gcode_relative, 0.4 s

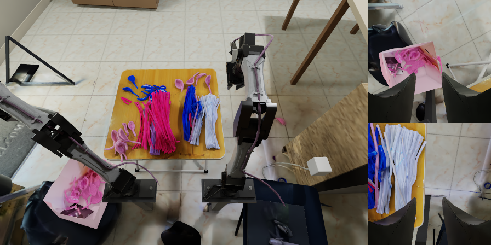R 405 -237 204, 39 8 -92, 7 -100 -6, 35. L 220 610 273, 25 44 -86, 87 -50 0, 35. Camera -187 -39 914, 50 2 -87, 0 -100 -2

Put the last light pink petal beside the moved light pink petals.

T1 G91 G1 X-9.1 Y-6.8 Z7.0 A-1.2 B0.1 C1.2 S40.1
T2 G91 G1 X0.0 Y0.0 Z0.0 A0.0 B0.0 C0.0 S36.2
